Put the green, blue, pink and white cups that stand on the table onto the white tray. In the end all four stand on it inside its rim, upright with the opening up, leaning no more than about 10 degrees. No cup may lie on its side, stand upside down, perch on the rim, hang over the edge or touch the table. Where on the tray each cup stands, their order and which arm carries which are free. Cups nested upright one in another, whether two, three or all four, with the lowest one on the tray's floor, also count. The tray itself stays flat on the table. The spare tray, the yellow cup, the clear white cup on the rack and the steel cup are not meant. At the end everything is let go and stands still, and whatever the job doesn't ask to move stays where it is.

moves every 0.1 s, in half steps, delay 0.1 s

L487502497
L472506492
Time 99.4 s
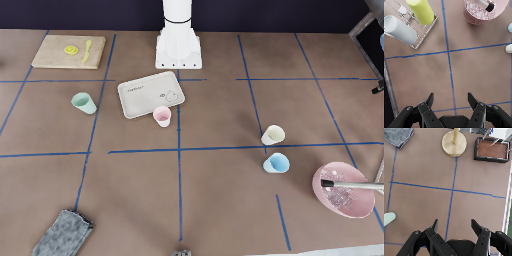C566 R295625315496600499402496482089 L696625346501600509400500508088

L432512479498498502500
L395518467
L347526452495496507500
L312532441495494507500
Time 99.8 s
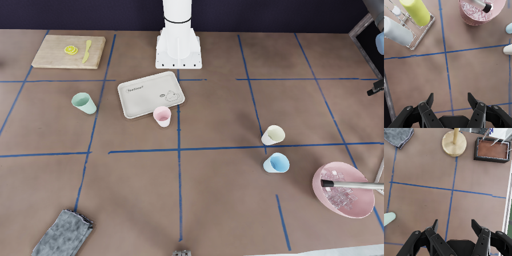C566 R295625315496600499402496482089 L690627344500600509400500508088

L286538435494492509500
L271540430494490511500
L262542429492488512500
L258542428493488514500
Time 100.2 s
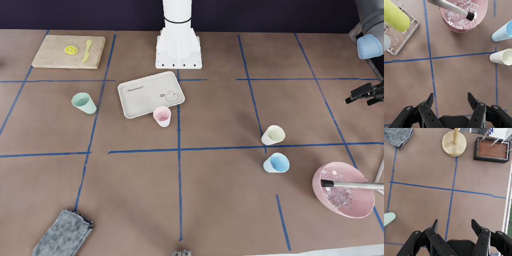C566 R295625315496600499402496482089 L666631336497600506400496505088

L258542428493488514500
L256544429493488514500
L267550432492490512500
L276554435494490511500
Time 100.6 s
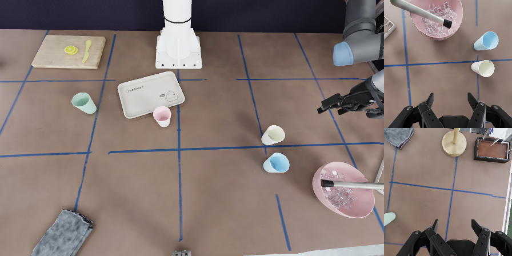C566 R295625315496600499402496482089 L634637326490600502400490499088

L306560445496492509500
L332566451495494507500
L378562466497496505500
L415560477
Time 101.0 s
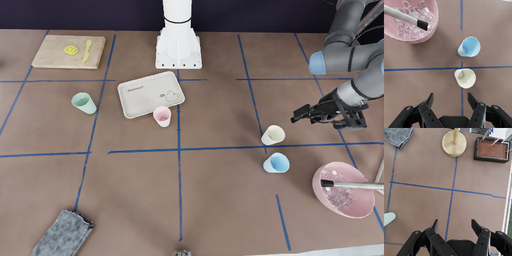C566 R295625315496600499402496482089 L614643320487599500401487497088

L450544486
L472528494
L487516497
L493508497
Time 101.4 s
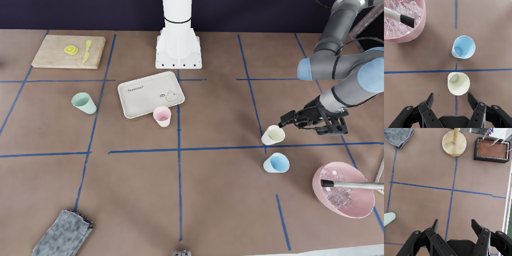C566 R295625315496600499402496482089 L606649318486599499401486496088

L496504499
hold
hold
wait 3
R511502506 L503530487500500500460
